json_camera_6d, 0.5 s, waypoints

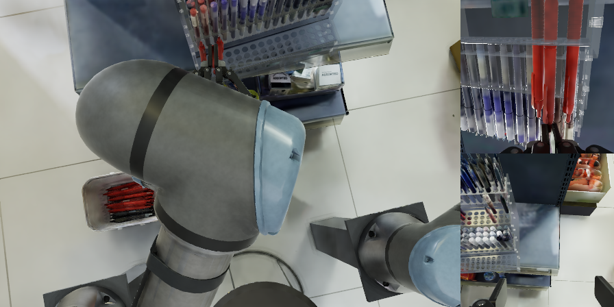R 294 -246 385, -11 -32 94, 97 -25 2, 88. L -29 -172 630, -1 -100 -5, -100 1 -1, 7. Camera 1292, 0 -15 -99
{"right": {"position": [0.294, -0.246, 0.385], "rotation": [-0.231, -0.912, -0.339, 0.967, -0.254, 0.025], "gripper": 0.088}, "left": {"position": [-0.029, -0.172, 0.630], "rotation": [-0.009, -0.049, 0.999, -1.000, 0.010, -0.009], "gripper": 0.007}}

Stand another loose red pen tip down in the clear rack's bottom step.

{"right": {"position": [0.294, -0.246, 0.385], "rotation": [-0.231, -0.912, -0.339, 0.967, -0.254, 0.025], "gripper": 0.088}, "left": {"position": [-0.029, -0.168, 0.630], "rotation": [-0.009, -0.051, 0.999, -1.000, 0.010, -0.009], "gripper": 0.022}}
